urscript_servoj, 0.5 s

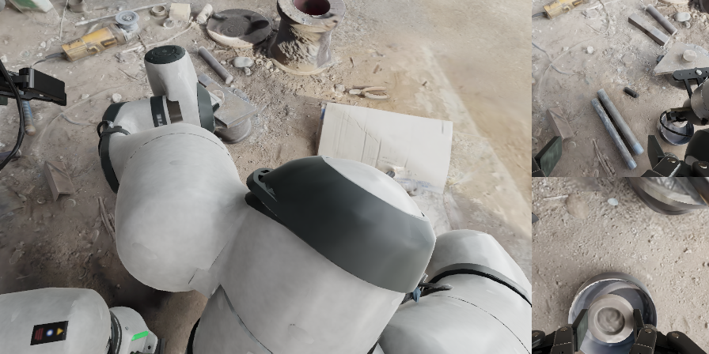R joints -80 -50 120 -108 53 123 9, 423 146 82, 0 -1 -100, 9 -100 1, 51. L joints 7 -64 3 -163 -2 128 10, 350 355 399, 49 0 -87, -1 -100 -1, 89. Camera -1 3 759, 49 -5 -87, -3 -100 4
servoj([-1.3943, -0.8742, 2.0927, -1.8821, 0.9272, 2.1551, 0.1582]) # right
rq_move(110) # right
servoj([0.1271, -1.1164, 0.0538, -2.8527, -0.0287, 2.2319, 0.1746]) # left
rq_move(0) # left

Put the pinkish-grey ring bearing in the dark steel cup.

servoj([-1.4267, -0.9301, 2.1528, -1.8788, 0.9904, 2.2066, 0.1289]) # right
rq_move(227) # right
